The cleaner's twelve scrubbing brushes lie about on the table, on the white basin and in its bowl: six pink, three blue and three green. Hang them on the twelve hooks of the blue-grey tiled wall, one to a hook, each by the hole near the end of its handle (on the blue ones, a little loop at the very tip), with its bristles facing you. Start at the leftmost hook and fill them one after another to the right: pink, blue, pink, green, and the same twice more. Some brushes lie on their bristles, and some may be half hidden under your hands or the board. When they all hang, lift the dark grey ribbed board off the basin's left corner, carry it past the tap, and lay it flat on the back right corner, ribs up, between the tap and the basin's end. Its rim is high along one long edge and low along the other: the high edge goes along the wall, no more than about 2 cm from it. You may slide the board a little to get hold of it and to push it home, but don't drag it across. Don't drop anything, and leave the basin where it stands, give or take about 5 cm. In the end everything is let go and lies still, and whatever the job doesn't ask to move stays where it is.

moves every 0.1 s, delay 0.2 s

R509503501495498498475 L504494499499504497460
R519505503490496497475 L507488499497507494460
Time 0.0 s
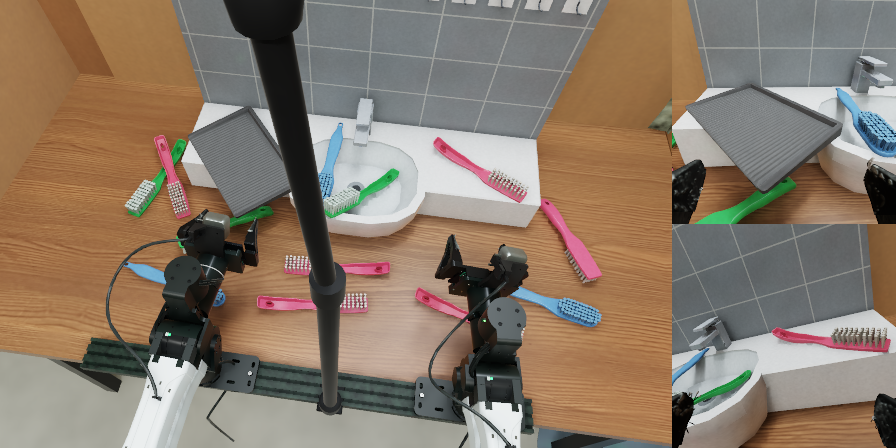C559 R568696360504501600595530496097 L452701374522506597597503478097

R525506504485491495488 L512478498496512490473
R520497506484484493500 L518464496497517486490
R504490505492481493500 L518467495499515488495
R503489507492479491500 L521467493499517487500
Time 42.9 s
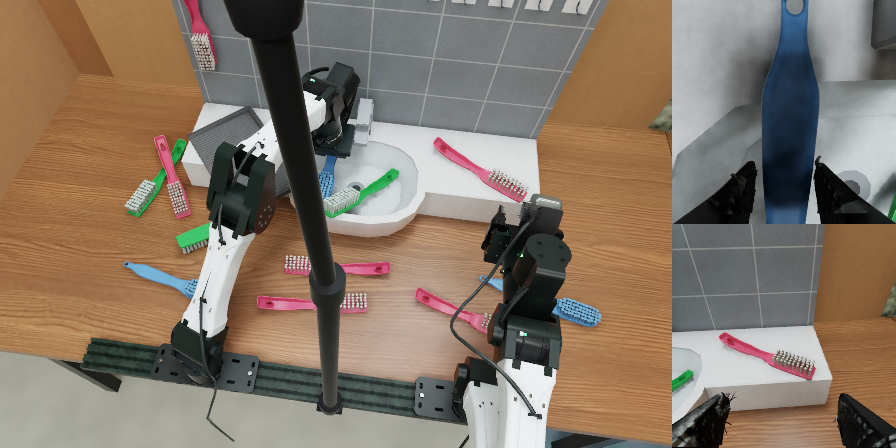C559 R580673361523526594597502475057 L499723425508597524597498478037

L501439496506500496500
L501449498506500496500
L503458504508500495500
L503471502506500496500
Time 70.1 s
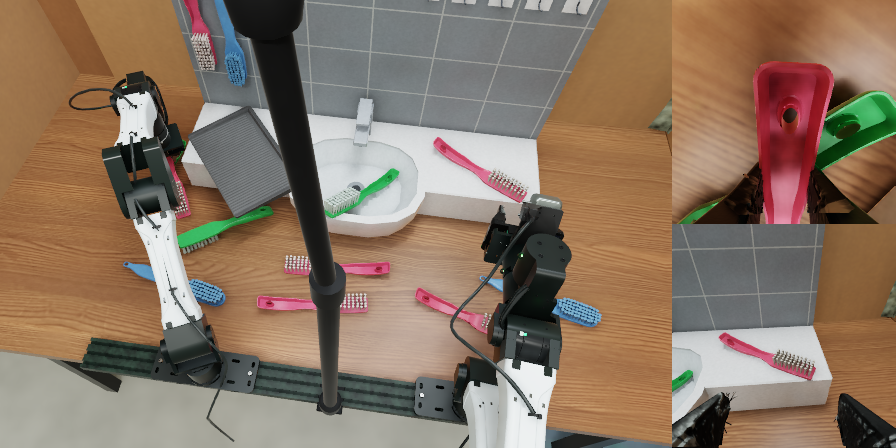C559 R580673361523525594597502475057 L398742438493599515593501537026

L499502499
L500502499
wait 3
L498490492
L497478484
L500459474502501501500
L501439467506502501500
L507421474516504502500
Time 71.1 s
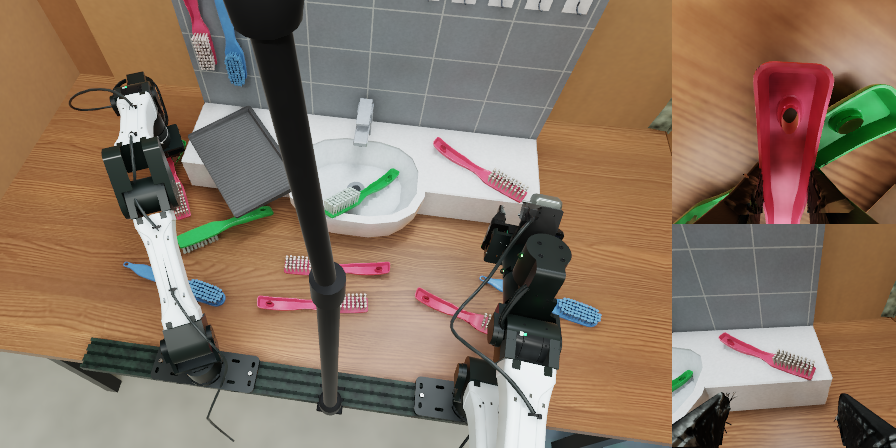C559 R580673361523525594597502475057 L399742436493599512593502537026

L508426491518504502500
L518424495522506502500
L526431494524507501500
L535430488525509500500
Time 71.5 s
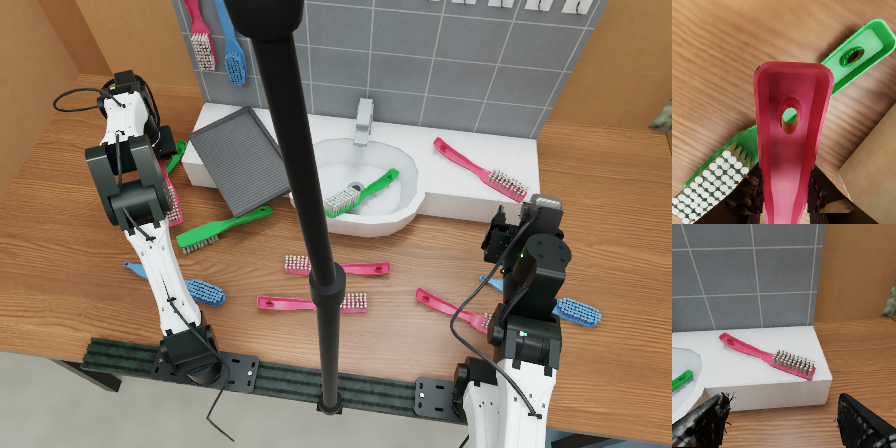C559 R580673361523525594597502475057 L399729427490598519593503536026

L540422491528510501500
L541421491529511501500
L541425491529511501500
L541430491528511500500
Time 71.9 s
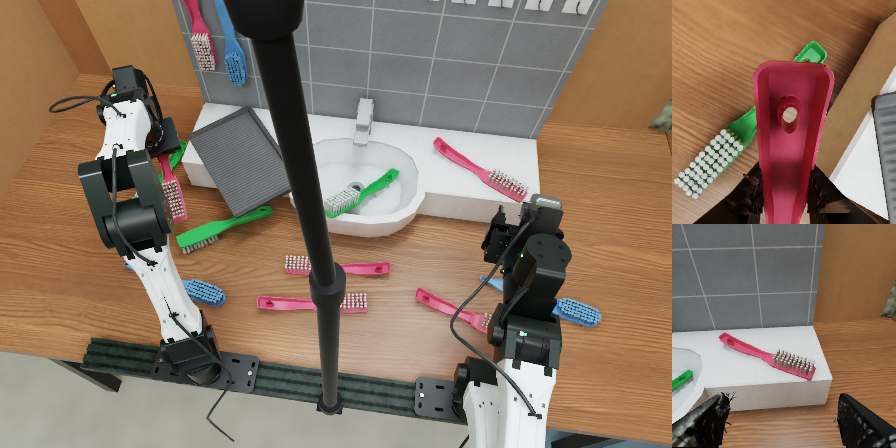C559 R580673361523525594597502475057 L406714424488590541595498531026

L542434493527511500500
L543435494527511500500
L543437496527511500500
L543438497527510500500
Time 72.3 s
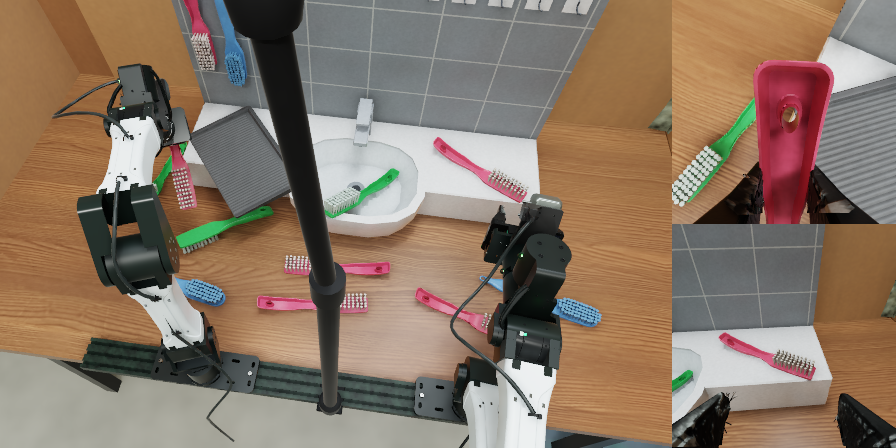C559 R580673361523525594597502475057 L417697424490576565598495521026

L543441499527510500500
L543443500526509500500
L541446502525509500500
L540447503526508501500
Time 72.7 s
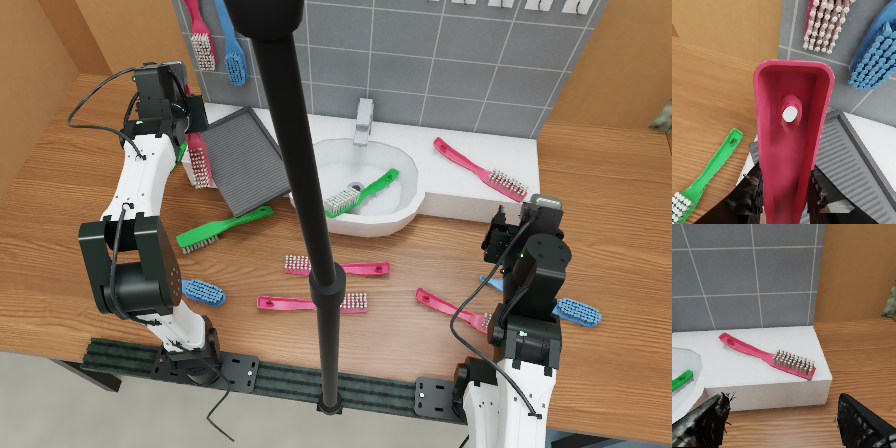C559 R580673361523525594597502475057 L429683428496555583599493509026

L538448504526507501500
L537448504525507501500
L536448505525507502500
L536452507524507502500
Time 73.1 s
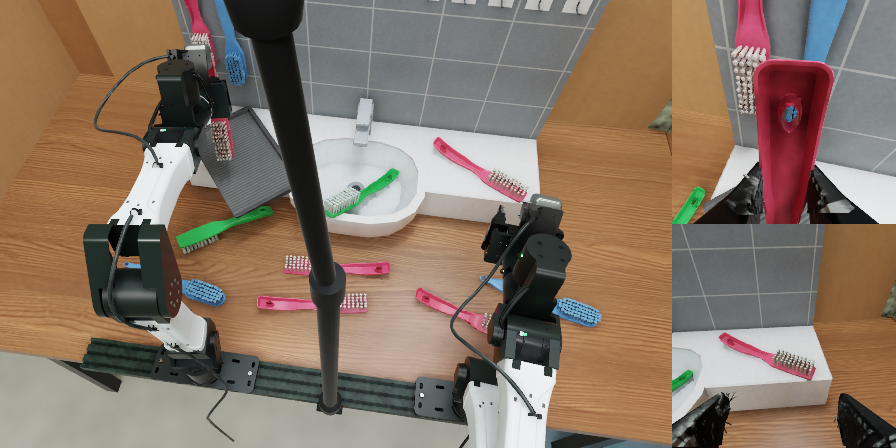C559 R580673361523525594597502475057 L443671434504531595600494498026

L536458515520507503500
L536458523516507503500
L529450525513506502500
L523440521512505501500
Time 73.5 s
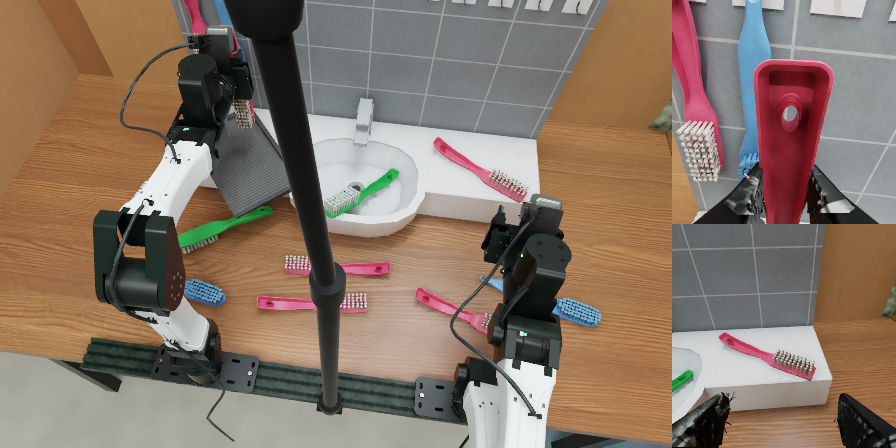C559 R580673361523525594597502475057 L455660442511509599599496489026

L513446507510503501500
L508459497509502501500
L504470491507502501500
L503472491506502501500
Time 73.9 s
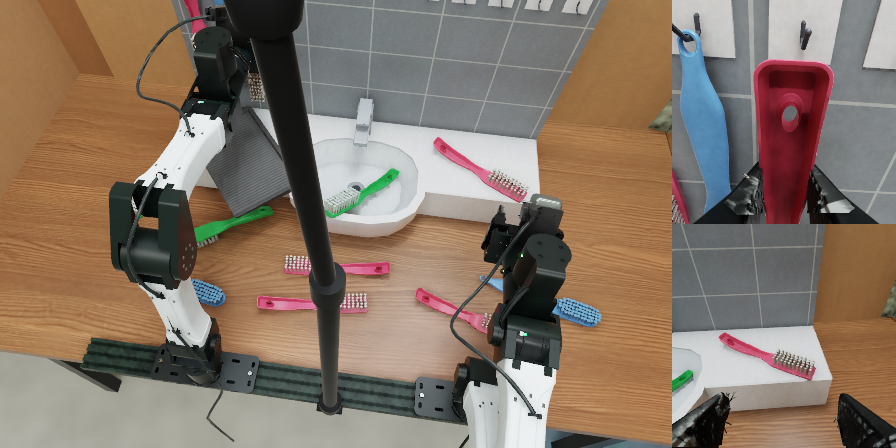C559 R580673361523525594597502475057 L461653451515504599599497485026

L503472491506502500500
L503472491507502500500
L504473494506502500500
L505475496505502500500
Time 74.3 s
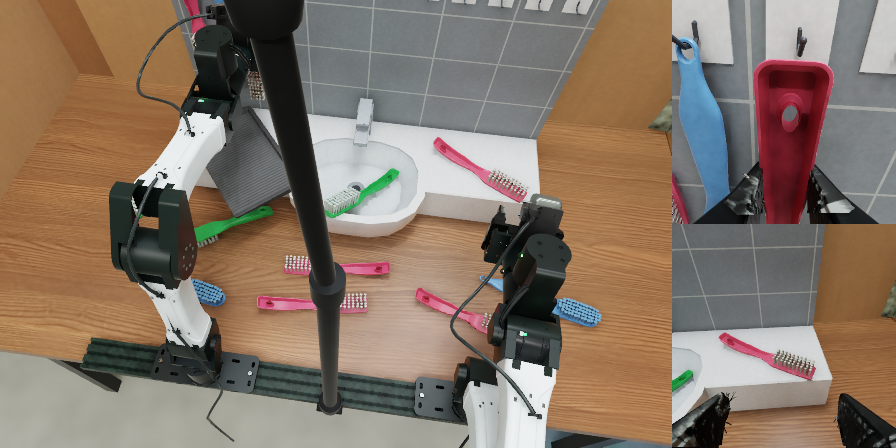C559 R580673361523525594597502475057 L462652451515504599599498485026

L504477499505501500500
L503486500
L502494500
L502498500
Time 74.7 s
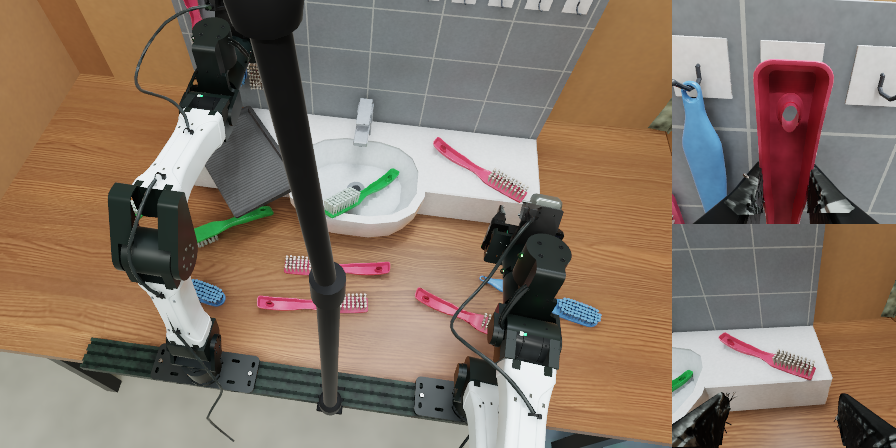C559 R580673361523525594597502475057 L462646451515499599599499485026

L502501501
L502500501
hold
hold
L501502500
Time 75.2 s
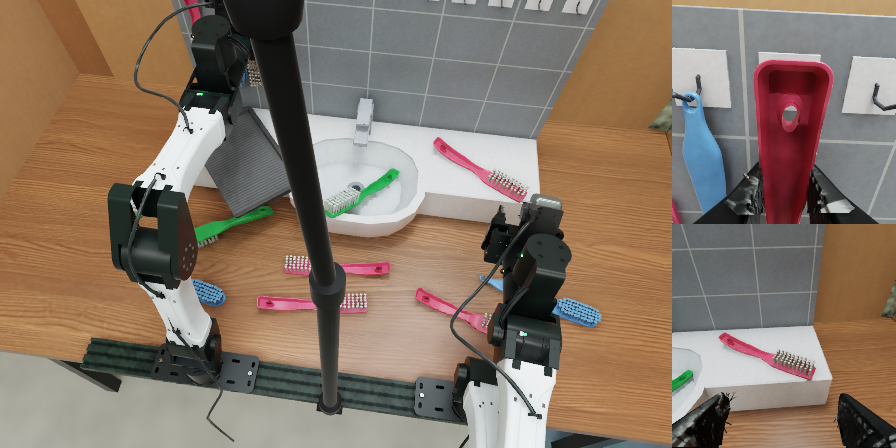C559 R580673361523525594597502475057 L463645451516498599599499484026

L501502500
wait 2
L501502503499500499500
L501502506499500497500
L501501507499500497500
L501500507500500497500
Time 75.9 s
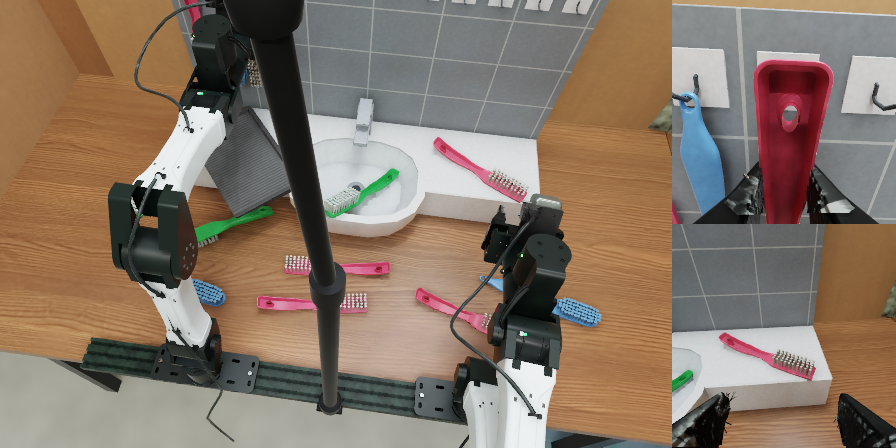C559 R580673361523525594597502475057 L463645452516499599599499484026

L501498507501500496500
L501497506501500496500
L501498507501500497500
L501497507
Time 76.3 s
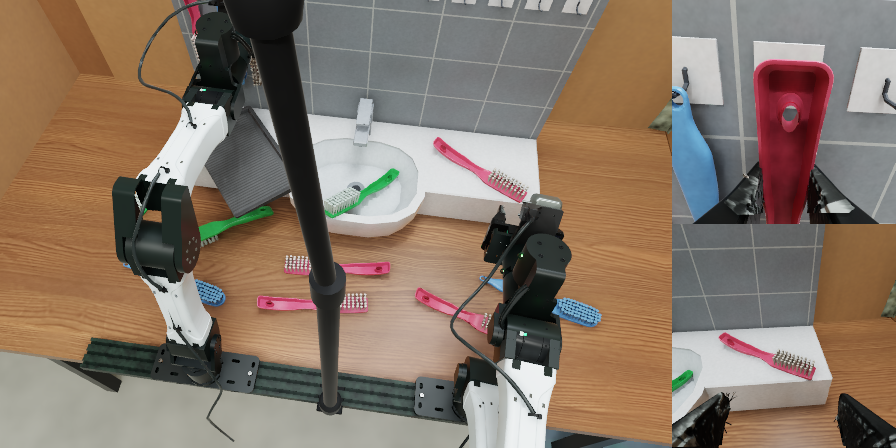C559 R580673361523525594597502475057 L463646454516500599599498484026

L501497506
L500500500500500500500
L500500500
hold
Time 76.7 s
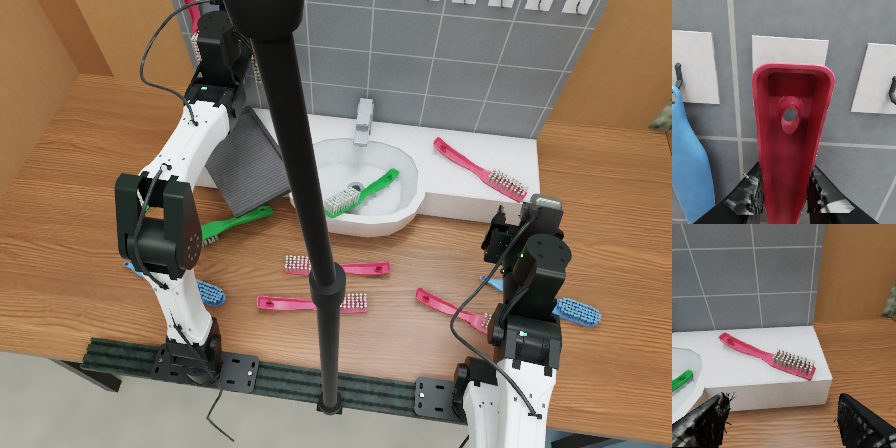C559 R580673361523525594597502475057 L464647455516500599599498484026

hold
L499499494
L498500488
L497502480499500500500
L497503471498500501500
L496497468499500501500
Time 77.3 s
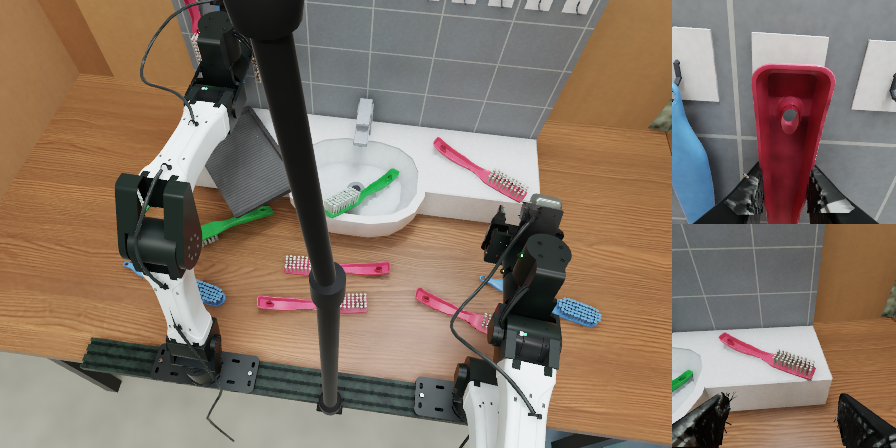C559 R580673361523525594597502475057 L464648455516501599599498484026

L495493468499499502500
L494489486
L493485502
L494486506
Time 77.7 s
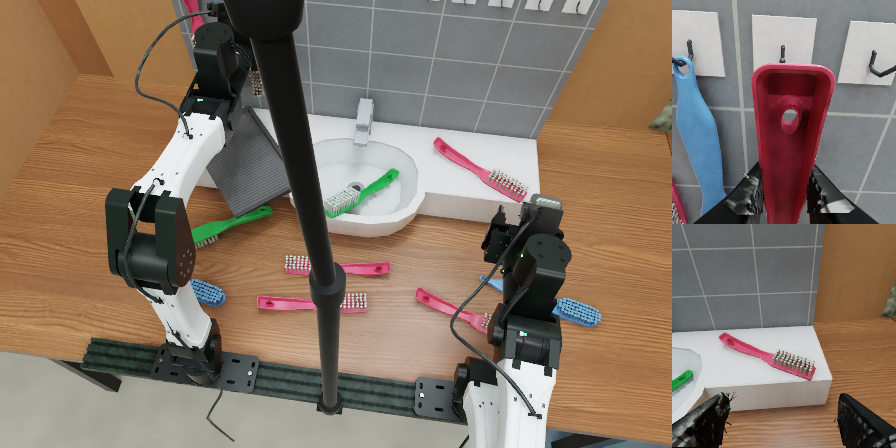C559 R580673361523525594597502475057 L463649448516505599599499484026

L496487505503498500500
L495496502
L495500502
L495499501
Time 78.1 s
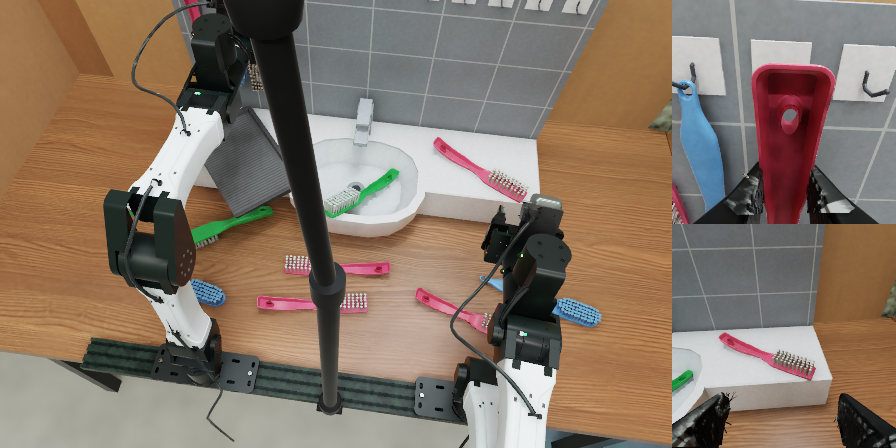C559 R580673361523525594597502475057 L464646449516505599599499484026

L495498501
L496497503
L496496506
L497496508
